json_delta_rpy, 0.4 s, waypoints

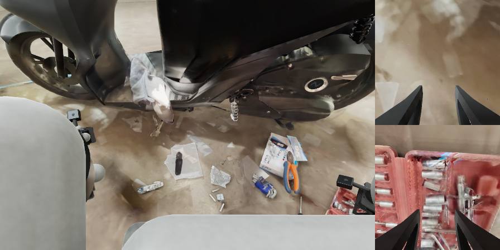R 317 -561 57, 0 -1 -100, 75 -66 1, 39. L 597 509 134, 69 28 -67, 35 -94 -4, 36. Base. Camera 63 60 753, 70 0 -72, 0 -100 0

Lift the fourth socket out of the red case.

{"right": {"position": {"x": 0.0, "y": 0.6, "z": -6.0}, "rotation": {"roll": 0.1, "pitch": 0.0, "yaw": 0.0}}, "left": {"position": {"x": 5.6, "y": -1.9, "z": 2.5}, "rotation": {"roll": 0.4, "pitch": -0.8, "yaw": -0.5}, "grip": 0.39}, "base": {"forward": -0.1, "left": 0.0, "turn_left": 0.0}}
